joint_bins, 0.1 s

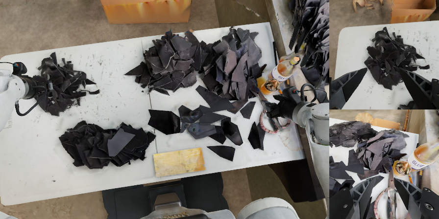R joints -128 -39 126 -108 30 48 36, 346 -438 110, 55 17 -81, 28 -96 -2, 45. L joints -13 -36 44 -69 -112 41 4, 533 407 113, 35 -1 -94, -8 -100 -2, 78. Camera 158 -10 987, 24 -4 -97, -16 -99 0

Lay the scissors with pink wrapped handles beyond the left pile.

138 134 112 140 128 129 125 144 115 156 132 105 145 126 129 252
